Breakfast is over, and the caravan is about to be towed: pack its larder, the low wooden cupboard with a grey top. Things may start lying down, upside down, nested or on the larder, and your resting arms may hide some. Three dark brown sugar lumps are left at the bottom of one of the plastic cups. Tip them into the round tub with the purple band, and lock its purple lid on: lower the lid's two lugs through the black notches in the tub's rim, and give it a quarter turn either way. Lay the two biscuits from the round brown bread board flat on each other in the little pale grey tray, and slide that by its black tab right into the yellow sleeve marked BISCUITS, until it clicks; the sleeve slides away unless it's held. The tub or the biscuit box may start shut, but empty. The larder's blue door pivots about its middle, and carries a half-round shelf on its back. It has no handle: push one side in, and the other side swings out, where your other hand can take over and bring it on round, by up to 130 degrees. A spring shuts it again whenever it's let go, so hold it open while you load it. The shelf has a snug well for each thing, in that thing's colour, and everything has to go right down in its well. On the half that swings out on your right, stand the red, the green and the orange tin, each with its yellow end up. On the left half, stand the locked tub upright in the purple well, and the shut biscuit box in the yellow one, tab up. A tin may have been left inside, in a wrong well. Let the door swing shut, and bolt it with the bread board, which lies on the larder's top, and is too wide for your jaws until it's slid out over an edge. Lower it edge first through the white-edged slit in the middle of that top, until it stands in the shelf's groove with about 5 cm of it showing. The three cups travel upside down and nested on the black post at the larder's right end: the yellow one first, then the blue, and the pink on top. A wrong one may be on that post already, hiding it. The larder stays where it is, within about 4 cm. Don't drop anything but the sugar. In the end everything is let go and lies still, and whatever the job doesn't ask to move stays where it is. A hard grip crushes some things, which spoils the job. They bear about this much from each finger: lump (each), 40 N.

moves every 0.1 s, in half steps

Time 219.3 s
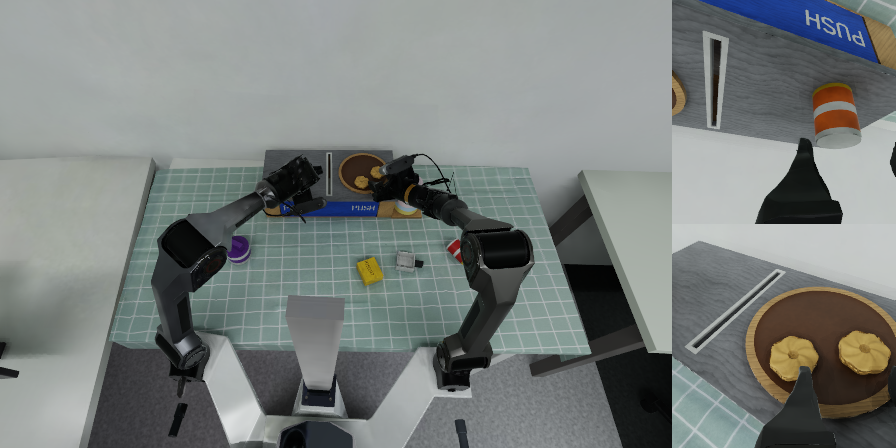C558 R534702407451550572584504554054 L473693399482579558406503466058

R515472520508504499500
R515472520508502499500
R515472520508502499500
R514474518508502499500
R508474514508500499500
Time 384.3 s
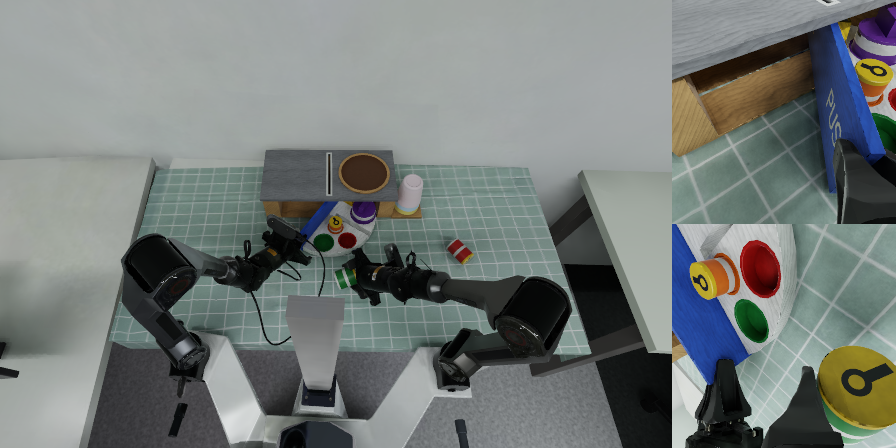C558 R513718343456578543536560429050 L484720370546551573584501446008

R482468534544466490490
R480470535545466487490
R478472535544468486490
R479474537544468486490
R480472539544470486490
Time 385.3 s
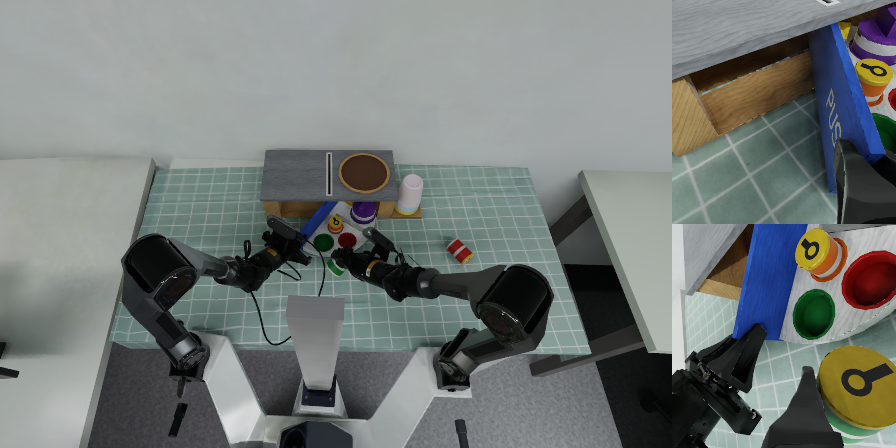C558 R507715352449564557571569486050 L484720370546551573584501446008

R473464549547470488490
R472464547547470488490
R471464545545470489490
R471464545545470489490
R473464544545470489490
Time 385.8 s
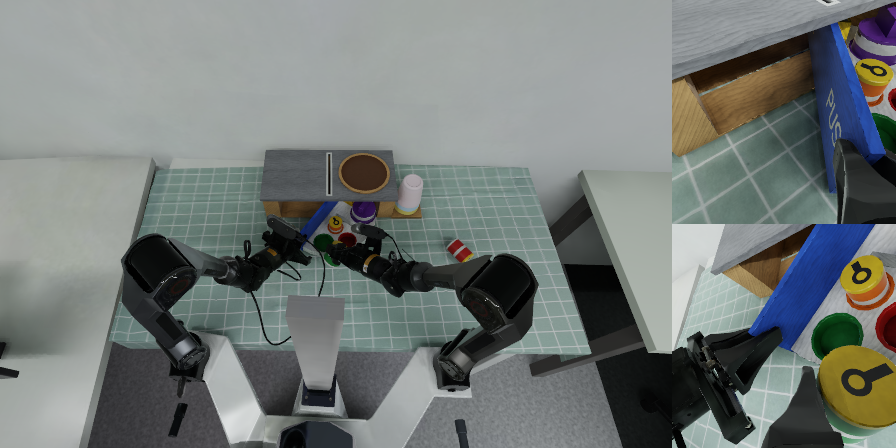C558 R504714358444556561578560518050 L484720370546551573584501446008

R472464542545470489490
R472464542545470489490
R473464540548470490490
R475466539548470490490
R474466537548470490490
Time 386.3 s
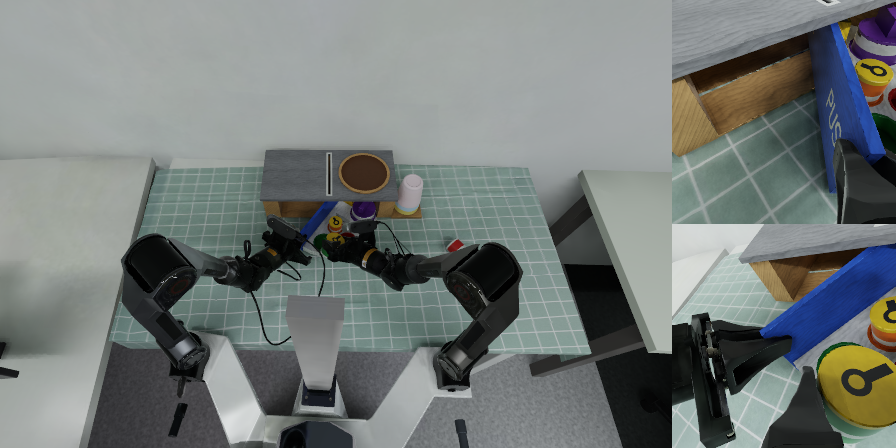C558 R501713364437547561577543547050 L484720370546551573584501446008

R474466535546470491490
R475468533547468493490
R476468530547468493490
R476468525548468495490
R476468521548468495490
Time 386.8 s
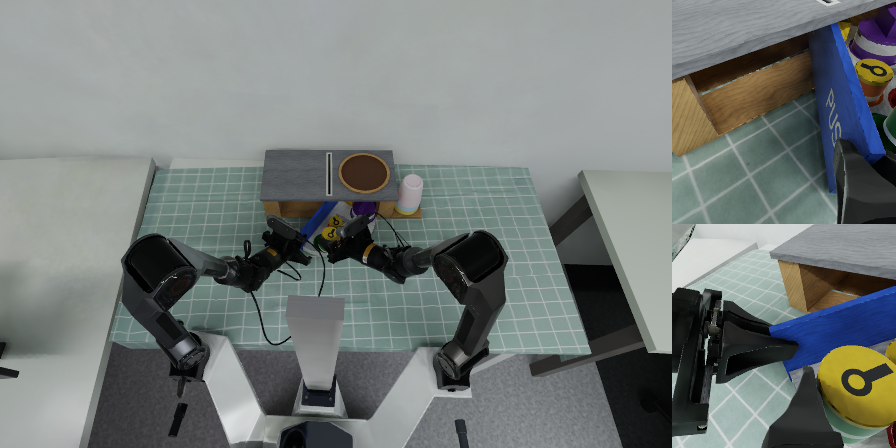C558 R498713367428539558568521570050 L484720370546551573584501446008

R479472518546470496490
R480476515542472497490
R484480513533480501490
R488484512524486505490
R489486511518490506490
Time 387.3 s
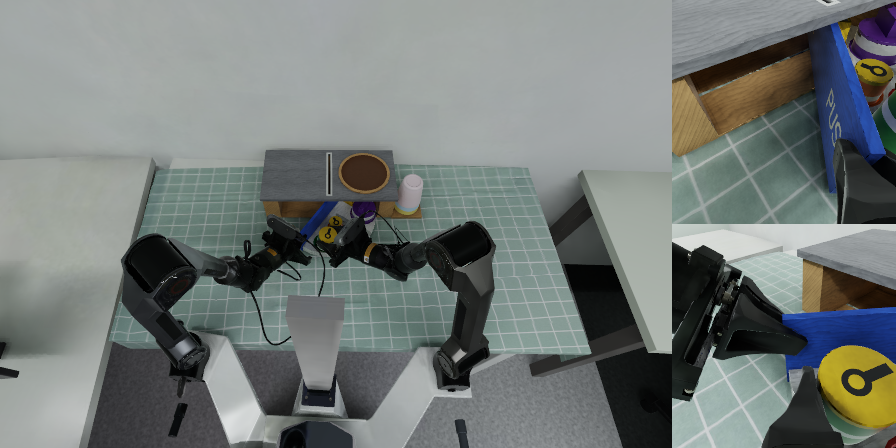C558 R496715368422533553557506582050 L484720370546551573584501446008

R490486513516492506490
R490488513516494506490
R492482512514496507490
R494482511511498504490
R496482511508498503490
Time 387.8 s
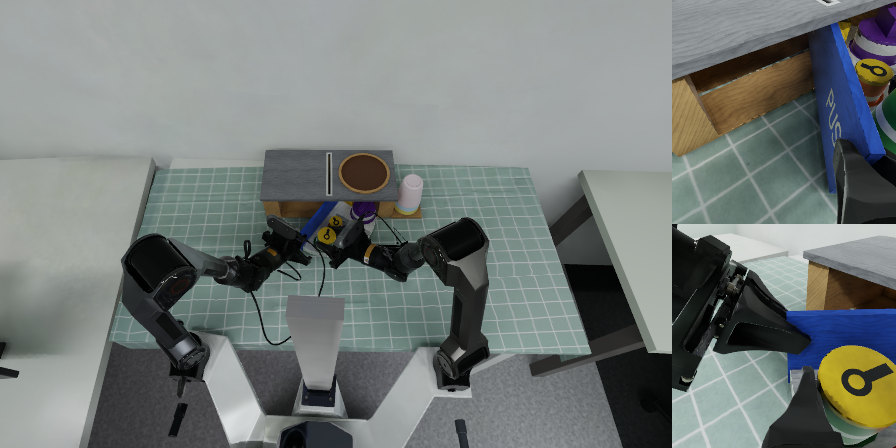C558 R495716368419529552555503584050 L484720370546551573584501446008

R496482511508498503490
R496484511508498503490
R496484511508498503490
R497484508506498504490
R496484506506500504490
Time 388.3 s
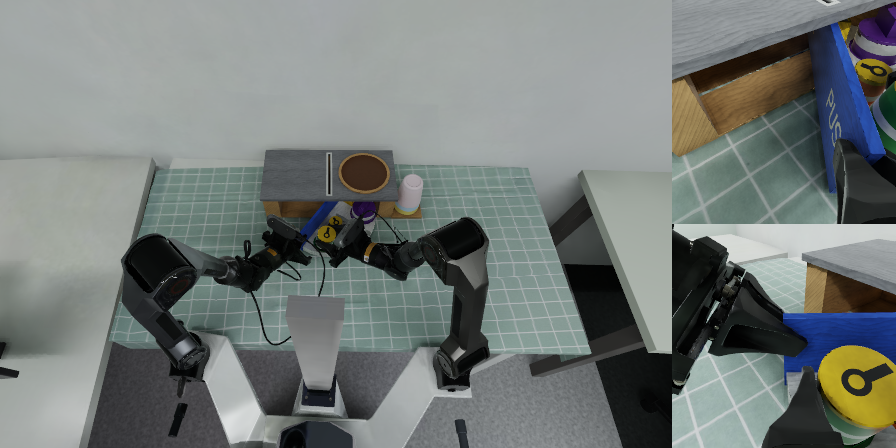C558 R495716369419528552554501584050 L484720370546551573584501446008

R497488503
R499492503
R498494501
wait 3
R503504501
R502510499498500501490
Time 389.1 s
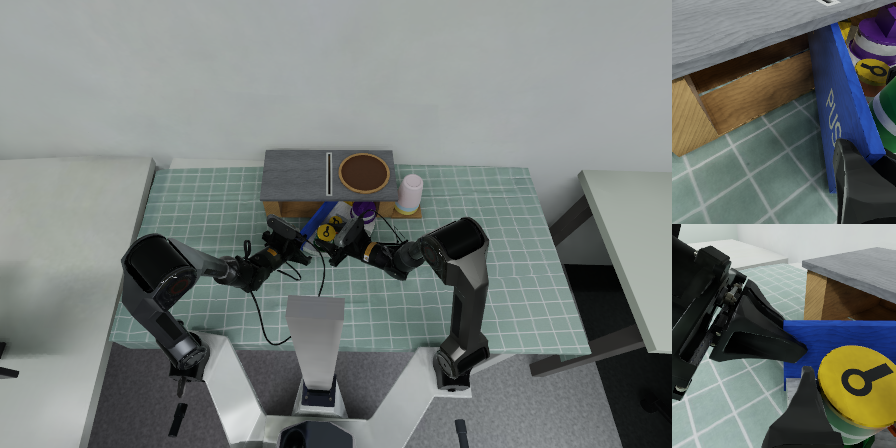C558 R495714369419526552554500584050 L484720370546551573584501446008

R502512499
R502518499496500502490
R501520497
R501516497
R504510498
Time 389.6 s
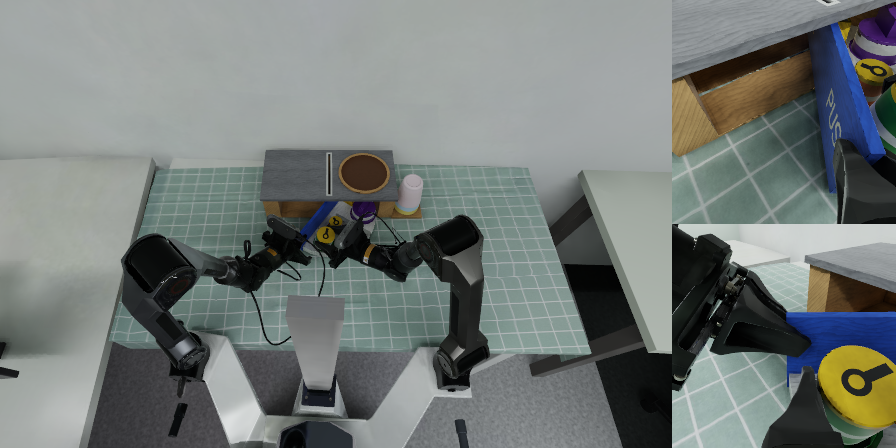C558 R494717369418526551553502585050 L484720370546551573584501446008

R504508500
R504508500
R504508500
R504506498
R502506499
R502506499
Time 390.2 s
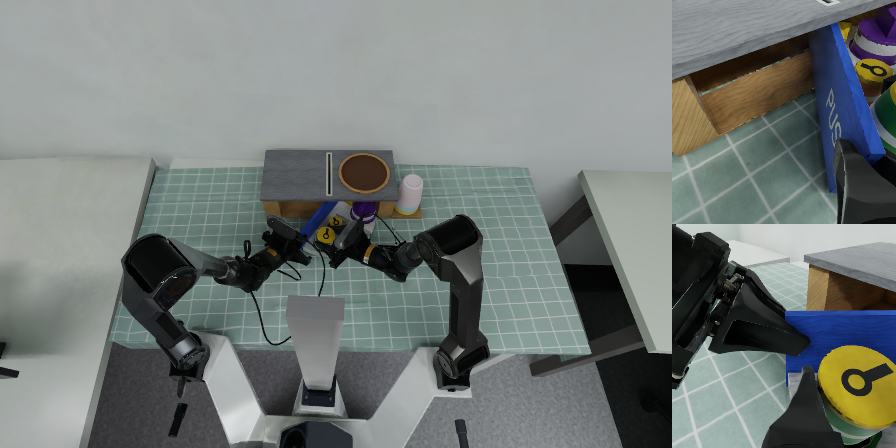C558 R494717369418526551554502584050 L484720370546551573584501446008

R502504499
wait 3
R505502496
R508502492
R509502492
R509502492
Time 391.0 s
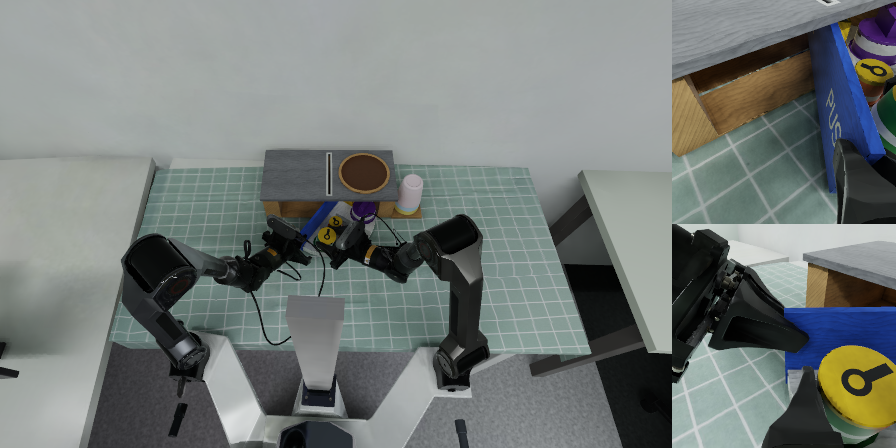C558 R495717369418525552554502584050 L484720370546551573584501446008

R506506493496498495490
R500510496491498489490
R499516498488500483490
R497518499485500480490
R496520500484500478490
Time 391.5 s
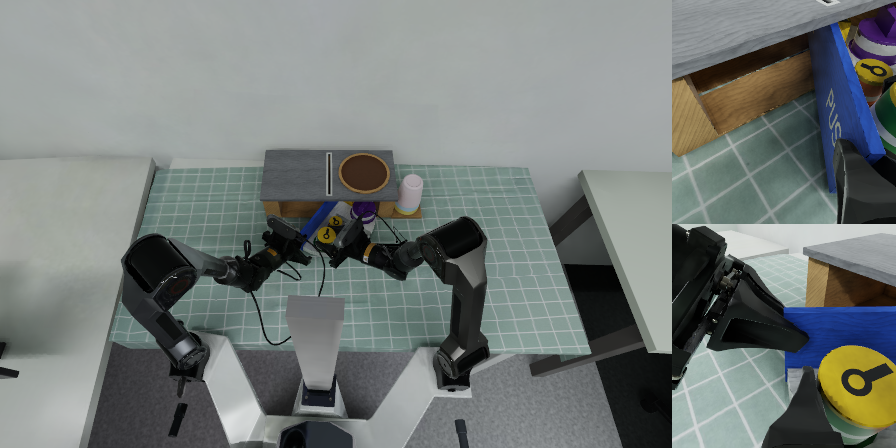C558 R495717369420531551554502584050 L484720370546551573584501446008

R494522501484500478490
R494522501486500478490
R494520502486500478490
R498514501490500482490
R500508500493500490490
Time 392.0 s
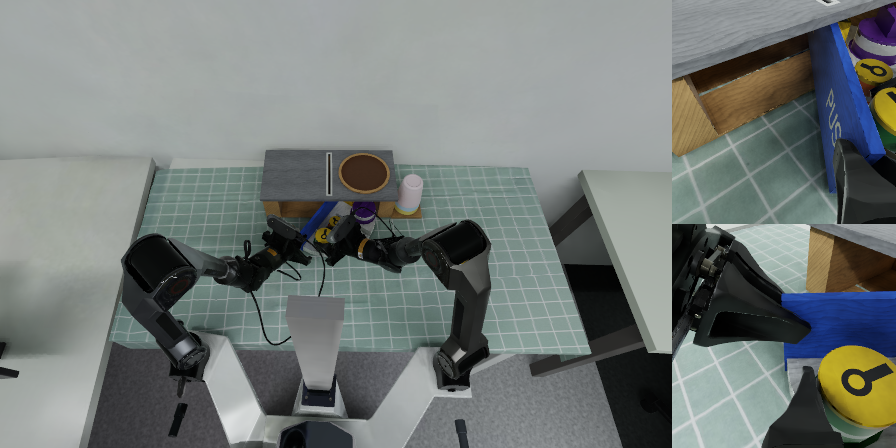C558 R494720370424544548555503584050 L484720370546551573584501446008

R501504497497498493490
hold
hold
hold
hold
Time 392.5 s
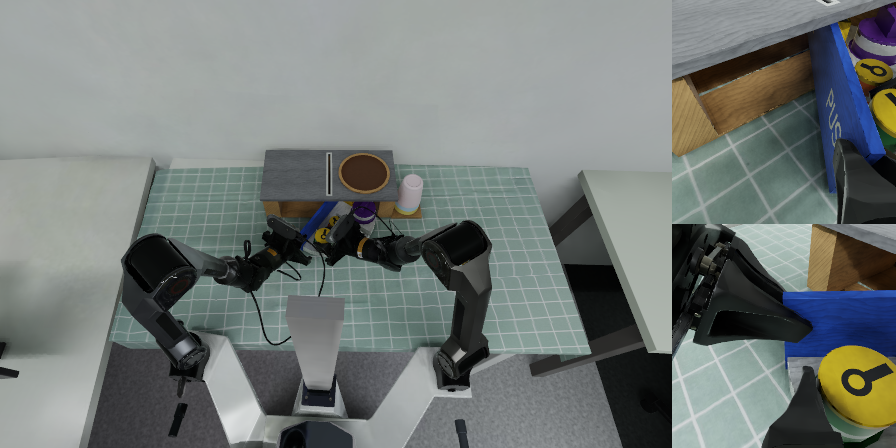C558 R493721370425545547554502584050 L484720370546551573584501446008

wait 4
R498506501
R495512504
R497510503
R497508503
R497508503
R497508503
